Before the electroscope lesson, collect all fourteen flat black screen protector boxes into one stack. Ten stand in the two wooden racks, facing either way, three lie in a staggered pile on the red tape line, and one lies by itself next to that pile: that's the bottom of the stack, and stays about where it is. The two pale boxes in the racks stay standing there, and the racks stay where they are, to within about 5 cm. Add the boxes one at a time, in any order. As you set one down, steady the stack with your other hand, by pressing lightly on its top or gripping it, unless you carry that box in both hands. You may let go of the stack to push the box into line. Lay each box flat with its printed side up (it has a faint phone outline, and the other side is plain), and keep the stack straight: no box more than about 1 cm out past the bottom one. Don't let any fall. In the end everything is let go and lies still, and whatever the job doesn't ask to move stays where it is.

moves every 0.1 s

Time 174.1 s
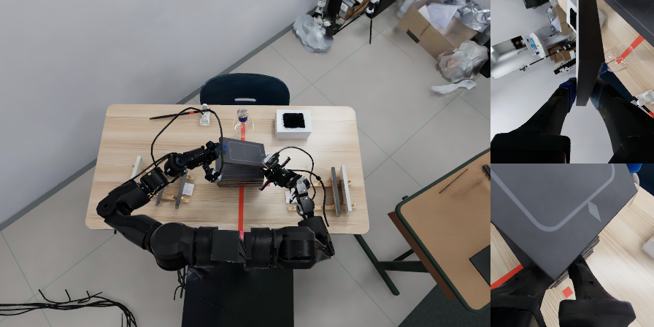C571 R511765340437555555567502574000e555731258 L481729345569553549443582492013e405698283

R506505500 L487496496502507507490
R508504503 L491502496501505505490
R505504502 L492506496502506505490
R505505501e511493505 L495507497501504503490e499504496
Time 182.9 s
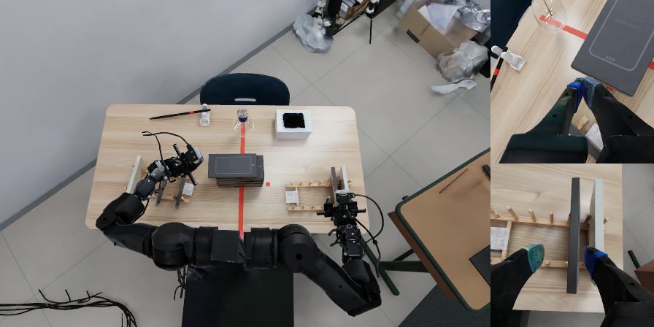C571 R584766308508566574599485503044e571699226 L458755344559566546549516414000e404705274

Re495507497 L500502501488488492500
Re495507497 L500502501487487492500
L500501501493493495500
hold
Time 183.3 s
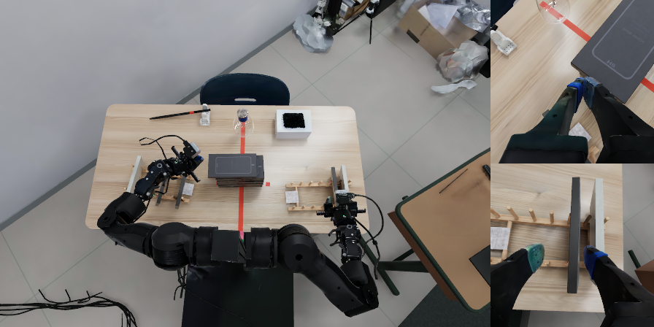C571 R584766308508566574599486502044e570700225 L458756344558568545561500421000e404705274

hold
hold
hold
hold
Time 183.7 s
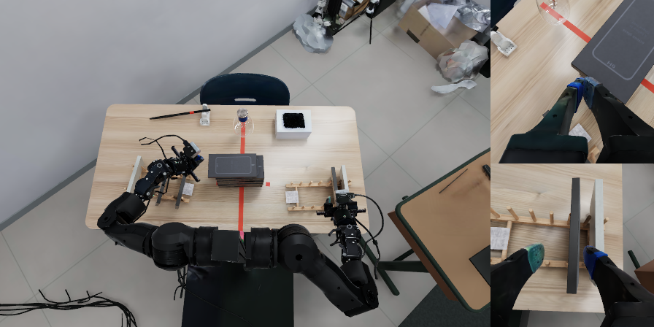C571 R584766308508566575599485503044e570701225 L458756344559567545561500421000e404705274

hold
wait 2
R504508488 L497510498
R508516476499500499500 L494521496
R510518474 L494523494498501501500
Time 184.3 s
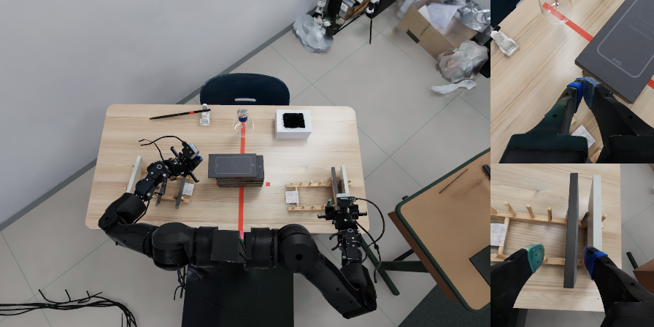C571 R586768304508565576599484503044e568701224 L456759344559566546561501421000e405706274

R507521480 L499523494
R507522487 L503521498
R506526491e495517504 L511515496
R505526496e494519507 L519507495500500500500
